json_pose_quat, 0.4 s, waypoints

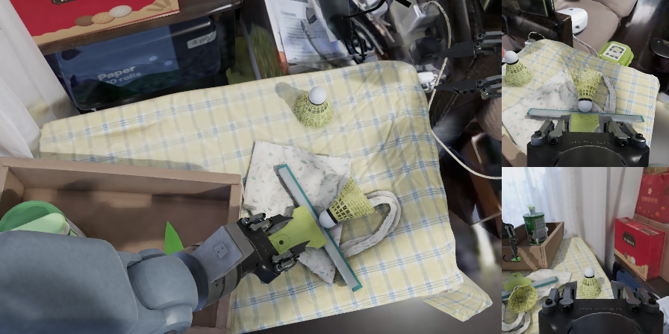R 537 -298 160, 23 90 -36, 97 -26 -3, 49. L 362 -42 93, 26 -67 -70, -93 -36 0, 40. Camera 172 68 1098, 29 -6 -96, -22 -98 0
{"right": {"position": [0.537, -0.298, 0.160], "rotation": [0.356, -0.659, -0.494, -0.441], "gripper": 0.049}, "left": {"position": [0.362, -0.042, 0.093], "rotation": [0.220, 0.761, -0.521, 0.318], "gripper": 0.040}}

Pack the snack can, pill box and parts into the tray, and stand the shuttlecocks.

{"right": {"gripper": 0.050}, "left": {"position": [0.385, -0.106, 0.032], "rotation": [0.216, 0.764, -0.524, 0.309], "gripper": 0.039}}
